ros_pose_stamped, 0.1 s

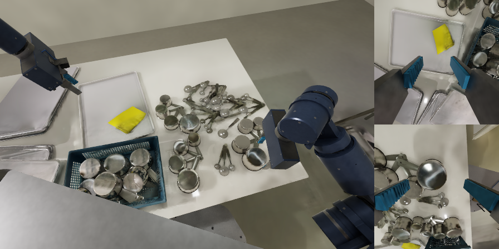R 439 -175 113, 0 0 -100, -97 -23 0, 92. L 453 502 251, 18 -19 -96, -71 -71 1, 46. Base. Head 15 60. Camera 152 21 709, 48 14 -87, 26 -96 -1
right_pose: {position: {x: 0.4392, y: -0.1750, z: 0.1131}, orientation: {x: 0.786, y: -0.619, z: 0.000, w: 0.000}}
right_gripper: {position: 0.0916}
left_pose: {position: {x: 0.4527, y: 0.5019, z: 0.2513}, orientation: {x: 0.916, y: -0.377, z: 0.123, w: 0.054}}
left_gripper: {position: 0.0463}
base: {forward: 0.0000, left: 0.0000, turn_left: 0.000}
head: {pan: 0.262, tilt: 1.046}

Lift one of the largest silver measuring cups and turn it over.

right_pose: {position: {x: 0.4390, y: -0.1749, z: 0.1131}, orientation: {x: 0.785, y: -0.619, z: 0.000, w: 0.000}}
left_pose: {position: {x: 0.4527, y: 0.5020, z: 0.2512}, orientation: {x: 0.916, y: -0.377, z: 0.123, w: 0.054}}
left_gripper: {position: 0.0451}
base: {forward: 0.0046, left: 0.0084, turn_left: -0.019}
head: {pan: 0.260, tilt: 1.044}
